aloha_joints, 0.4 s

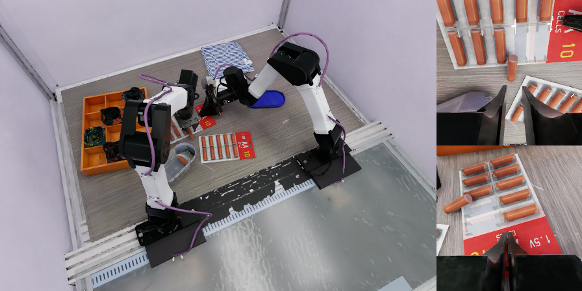R joints 28 128 59 45 -51 -12, 363 40 21, 13 96 -25, 98 -17 -12, 0. L joints -36 100 66 -37 -9 -36, 293 113 58, 33 -5 -94, 4 -100 6, 18. Camera -265 248 873, 47 -21 -86, -42 -91 0
[-0.620, 1.737, 1.143, -0.652, -0.165, -0.624, 0.20, 0.492, 2.226, 1.036, 0.784, -0.885, -0.214, 0.00]

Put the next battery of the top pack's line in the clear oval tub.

[-0.631, 1.777, 1.171, -0.656, -0.192, -0.626, 0.20, 0.489, 2.231, 1.034, 0.790, -0.888, -0.216, 0.00]
